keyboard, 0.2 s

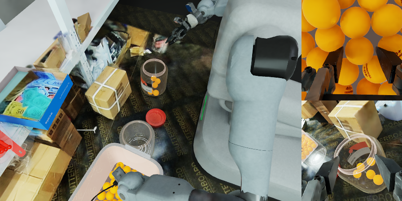R 107 711 923, -73 48 -49, -31 40 86, 54. L -112 992 156, -16 98 11, 69 3 72, 47. Camera 1023, 0 82 57, 100 0 0

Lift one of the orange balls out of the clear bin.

R> x1 L> f3 x7
